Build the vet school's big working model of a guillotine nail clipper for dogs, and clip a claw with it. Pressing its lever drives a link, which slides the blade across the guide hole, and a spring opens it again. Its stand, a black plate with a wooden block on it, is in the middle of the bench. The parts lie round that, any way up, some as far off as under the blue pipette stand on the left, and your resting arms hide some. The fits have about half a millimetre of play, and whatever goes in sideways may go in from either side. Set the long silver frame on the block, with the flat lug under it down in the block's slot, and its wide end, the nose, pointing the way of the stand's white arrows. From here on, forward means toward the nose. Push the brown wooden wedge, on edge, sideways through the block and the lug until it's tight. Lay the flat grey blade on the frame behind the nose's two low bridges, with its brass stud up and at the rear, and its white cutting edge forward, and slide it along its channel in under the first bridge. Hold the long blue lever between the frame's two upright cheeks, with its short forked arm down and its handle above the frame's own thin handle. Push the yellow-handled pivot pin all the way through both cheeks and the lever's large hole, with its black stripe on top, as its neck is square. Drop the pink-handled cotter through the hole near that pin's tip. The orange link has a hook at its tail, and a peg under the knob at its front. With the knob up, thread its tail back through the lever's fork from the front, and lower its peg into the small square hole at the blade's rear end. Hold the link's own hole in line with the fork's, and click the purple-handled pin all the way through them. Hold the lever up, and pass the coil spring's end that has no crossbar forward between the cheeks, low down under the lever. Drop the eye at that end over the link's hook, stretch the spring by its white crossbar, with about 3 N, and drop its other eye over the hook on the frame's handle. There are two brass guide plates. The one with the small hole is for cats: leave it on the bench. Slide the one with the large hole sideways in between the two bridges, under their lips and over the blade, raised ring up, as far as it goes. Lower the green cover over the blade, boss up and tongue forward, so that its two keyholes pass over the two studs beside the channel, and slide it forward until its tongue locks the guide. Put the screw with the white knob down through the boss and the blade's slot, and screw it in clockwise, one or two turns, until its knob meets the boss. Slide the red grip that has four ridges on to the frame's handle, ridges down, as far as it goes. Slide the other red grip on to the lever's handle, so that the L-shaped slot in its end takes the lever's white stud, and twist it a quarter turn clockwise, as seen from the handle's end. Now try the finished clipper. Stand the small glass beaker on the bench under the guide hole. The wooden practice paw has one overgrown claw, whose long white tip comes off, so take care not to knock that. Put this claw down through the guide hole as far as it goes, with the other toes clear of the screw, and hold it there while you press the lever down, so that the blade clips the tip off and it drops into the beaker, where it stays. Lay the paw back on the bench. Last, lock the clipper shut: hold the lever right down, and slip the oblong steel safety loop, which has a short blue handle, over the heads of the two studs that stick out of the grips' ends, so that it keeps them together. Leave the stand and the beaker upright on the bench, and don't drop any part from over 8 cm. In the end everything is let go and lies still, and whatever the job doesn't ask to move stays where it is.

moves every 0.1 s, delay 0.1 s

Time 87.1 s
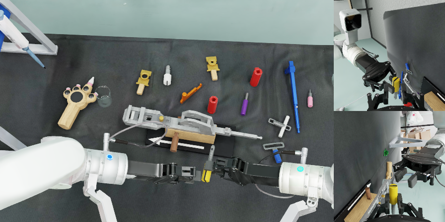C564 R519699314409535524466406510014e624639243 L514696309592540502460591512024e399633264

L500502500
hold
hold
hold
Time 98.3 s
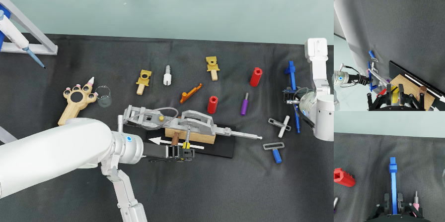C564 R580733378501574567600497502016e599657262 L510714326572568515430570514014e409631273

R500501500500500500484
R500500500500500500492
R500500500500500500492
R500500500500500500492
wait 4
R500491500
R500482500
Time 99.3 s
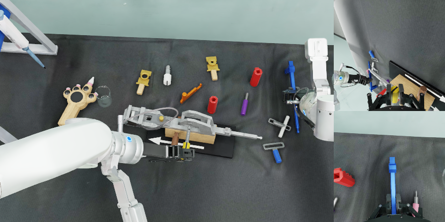C564 R580733378501574567600497502009e600656262 L510714326572568515430570514014e409631273

R492469497500496500492
R485462493500492499492
R478460489500487499492
R473462486500484499492
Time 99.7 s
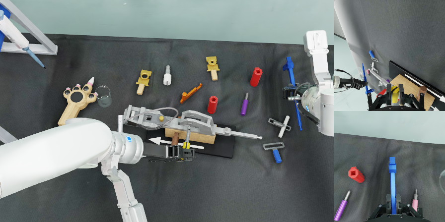C564 R576722375497575566599496510009e605652260 L510714326572568515430570514014e409631273

R474467486499483499492
R475470486499482499492
R478473487499483498492
R478476487499483498492
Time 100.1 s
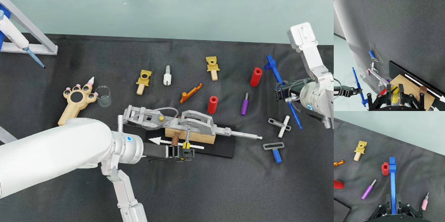C564 R565711368482577561594495535009e610644258 L510714326572568515430570514014e409631273

R477479487499483498492
R478481487498483498492
R478482488498483498492
R478483489498483498492
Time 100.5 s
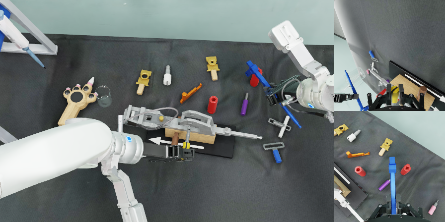C564 R556704362469580552581494558009e611638259 L510714326572568515430570514014e409631273

R478485489498483498492
R479486490499483498492e493490507
R478488490499483498492e491491507
R476489489498484499492
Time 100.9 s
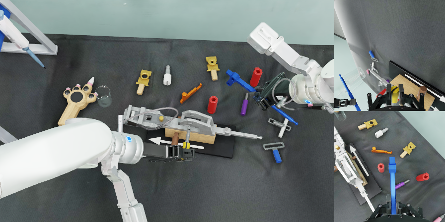C564 R546700357459582539563495577009e608632262 L510714326572568515430570514014e409631273

R476492489498483498492
R477494489499483498492
R478496489499485497492
R481498490499487497492
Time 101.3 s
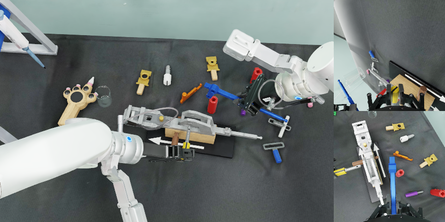C564 R536698351453585525542496591009e603629266 L510714326572568515430570514014e409631273

R484499493499489498492
R492499497500495499492
R494499498500496499492
R492500496499495499492
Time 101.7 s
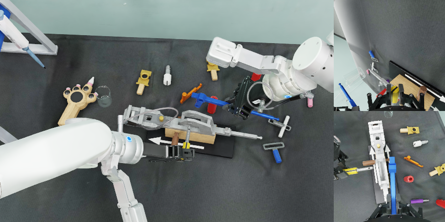C564 R531698348453586518530497595009e599627268 L510714326572568515430570514014e409631273

R491499496500495499492
R493499497500496500492
R494499497499496500492
R494500497500496499492
